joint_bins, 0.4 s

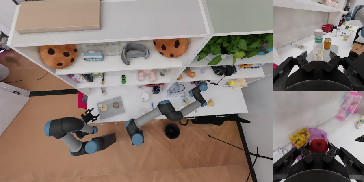R joints -249 -16 28 -139 -72 -21, 553 -1100 109, 50 -43 -75, -67 -74 -2, 72. L joints -176 -59 158 -241 -139 31, 347 191 159, 56 -72 -40, -79 -61 0, 85. Camera 123 -230 1553, 27 -4 -96, -14 -99 0

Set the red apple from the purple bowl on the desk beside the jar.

127 123 135 126 129 125 96 128 128 128 128 128 128 255
